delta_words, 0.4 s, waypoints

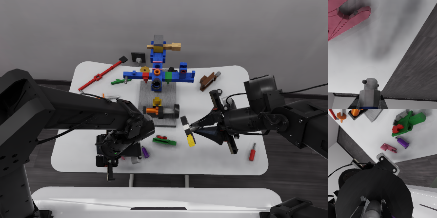R 99 509 225, -78 62 12, 40 63 -67, 14. L -177 648 182, -49 87 -6, 14 1 -99, 20. Camera 700, 3 88 48, 100 -3 0

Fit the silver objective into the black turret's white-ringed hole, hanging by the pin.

R right 0 tipaway 0 close 14 L up 20 near 2 tipaway 0 close 20
